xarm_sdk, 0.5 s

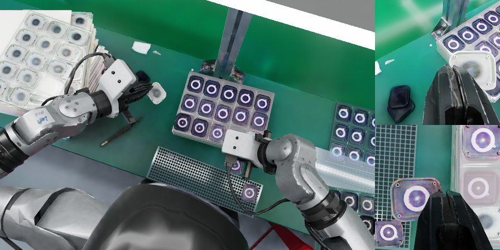R 221 -52 65, -9 40 -91, 99 17 -2, 2. L 254 184 155, 74 -42 -53, -48 -88 2, 1. Camera 102 20 720, 20 9 -98, 43 -90 0
right.set_servo_cartesian([220.5, -52.1, 64.9, -178.7, -24.4, 99.1])
right.set_gripper_position(16)
left.set_servo_cartesian([254.4, 183.7, 154.7, 177.5, -58.2, -26.4])
left.set_gripper_position(13)

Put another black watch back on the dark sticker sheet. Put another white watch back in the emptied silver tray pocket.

right.set_servo_cartesian([216.0, -55.2, 66.6, -179.5, -24.6, 100.0])
right.set_gripper_position(0)
left.set_servo_cartesian([265.7, 153.0, 144.6, 178.6, -58.9, -33.0])
left.set_gripper_position(0)
